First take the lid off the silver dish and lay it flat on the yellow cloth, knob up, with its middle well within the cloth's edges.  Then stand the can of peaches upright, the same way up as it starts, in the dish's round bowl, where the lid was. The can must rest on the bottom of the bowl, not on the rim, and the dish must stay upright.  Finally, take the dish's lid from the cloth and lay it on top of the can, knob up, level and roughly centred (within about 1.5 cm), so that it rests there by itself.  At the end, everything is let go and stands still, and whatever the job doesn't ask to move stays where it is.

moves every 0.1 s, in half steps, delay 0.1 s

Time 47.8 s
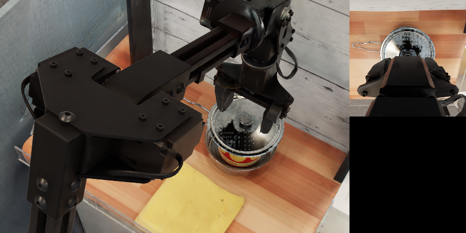C556 R522628341498600498417500556049

R485446475
R493478489
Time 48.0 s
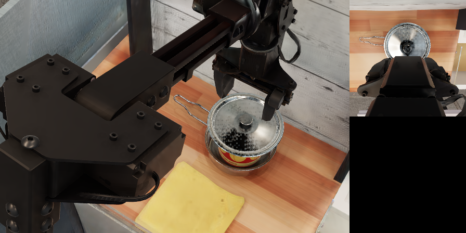C556 R521623339500600500417500555049

R495494494
R498498496
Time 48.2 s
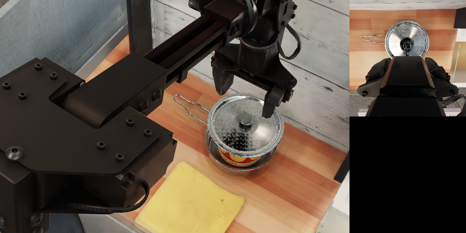C556 R521623339499600499417500555049

R498498496
R496498496
R498498496
hold
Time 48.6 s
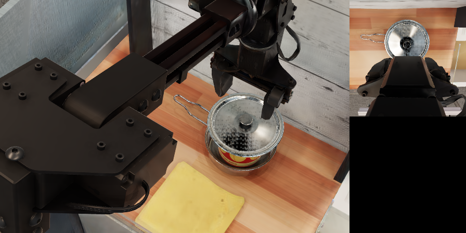C556 R521623339499600499417500555049

hold
hold
